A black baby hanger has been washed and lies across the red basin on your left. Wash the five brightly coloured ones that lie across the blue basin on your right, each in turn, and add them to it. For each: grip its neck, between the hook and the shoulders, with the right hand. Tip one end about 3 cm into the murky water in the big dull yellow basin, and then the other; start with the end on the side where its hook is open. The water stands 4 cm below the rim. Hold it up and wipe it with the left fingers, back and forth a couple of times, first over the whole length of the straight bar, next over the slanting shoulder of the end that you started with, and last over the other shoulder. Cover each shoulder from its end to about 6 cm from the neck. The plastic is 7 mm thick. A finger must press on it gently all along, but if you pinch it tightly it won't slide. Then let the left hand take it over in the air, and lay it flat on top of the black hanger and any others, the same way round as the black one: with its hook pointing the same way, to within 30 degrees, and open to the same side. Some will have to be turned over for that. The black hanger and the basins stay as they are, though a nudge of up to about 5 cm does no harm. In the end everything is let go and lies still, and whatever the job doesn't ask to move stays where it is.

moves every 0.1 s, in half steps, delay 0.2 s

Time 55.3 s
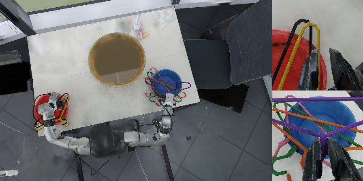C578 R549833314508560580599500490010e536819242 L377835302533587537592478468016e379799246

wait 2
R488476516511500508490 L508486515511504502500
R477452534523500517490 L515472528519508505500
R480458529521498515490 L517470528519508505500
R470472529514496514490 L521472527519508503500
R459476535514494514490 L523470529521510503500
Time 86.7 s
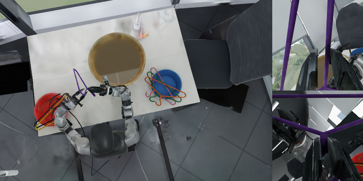C578 R429787312410456497463569562010e486827283 L430763306573481565566543438017e388811260

L497500509
L506454485500496500500
L508414464499498496500
R496512501 L508388450503498493500
R498512502 L507398452501498494500
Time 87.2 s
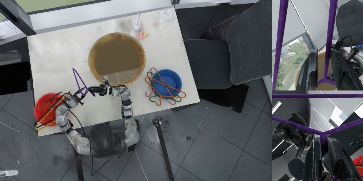C578 R429785311411454495461568563010e485827283 L431765308574483566566543438017e389812260

R499510504 L504418463495498495500
R499506504 L496484501493498495500
L489540530491498497500
L488552536492498499500
R502496500 L491550532
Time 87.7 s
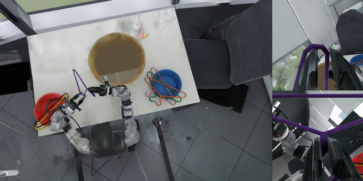C578 R429787311410456496463569562010e485827283 L433748299573479565566544439017e389798264

R502496500 L492560538496496503500
R502496500 L487576547496494503500
R502496498 L493550533
L493546532
L491548532496496503500
